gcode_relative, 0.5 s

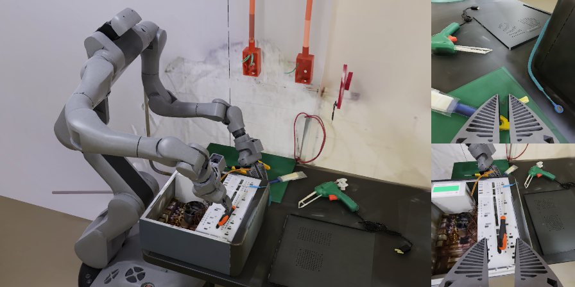R 506 -324 252, 7 48 -87, 99 -13 0, 58. L 554 96 18, 56 -34 -75, -52 -85 0, 17. Camera 909 -1460 1325, -28 77 -56, 94 34 0

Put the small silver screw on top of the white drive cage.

T1 G91 G1 X0.0 Y0.0 Z0.0 A0.0 B0.0 C0.0 S60.3
T2 G91 G1 X-0.1 Y0.0 Z5.6 A-0.2 B-0.3 C-0.2 S3.2
